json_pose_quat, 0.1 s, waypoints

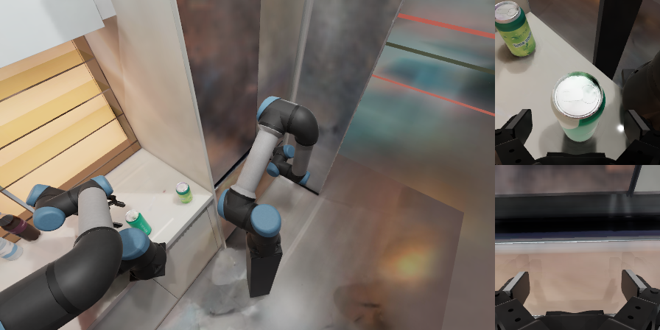R 593 -340 211, 56 52 -64, 68 -73 0, 85. L 156 322 474, 1 -65 -76, -100 0 -1, 85. Camera -386 -110 1381, 61 -11 -78, -18 -98 0
{"right": {"position": [0.593, -0.340, 0.211], "rotation": [0.156, -0.843, -0.332, -0.392], "gripper": 0.085}, "left": {"position": [0.156, 0.322, 0.474], "rotation": [0.241, 0.664, -0.664, 0.245], "gripper": 0.085}}

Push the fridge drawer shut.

{"right": {"position": [0.589, -0.346, 0.228], "rotation": [0.155, -0.843, -0.333, -0.394]}, "left": {"rotation": [0.240, 0.660, -0.669, 0.243]}}
